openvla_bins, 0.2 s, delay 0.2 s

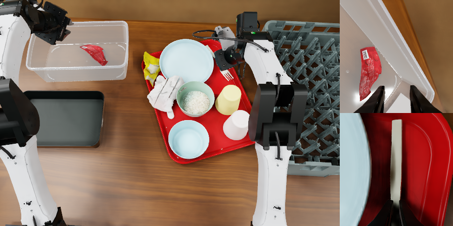R 172 -179 952, -28 2 96, 89 -37 27, 8. L -313 -266 845, 22 -21 95, 46 -84 -29, 25. Camera 817, 0 -41 -91

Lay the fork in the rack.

128 123 117 129 128 128 7 128 128 128 128 128 128 67
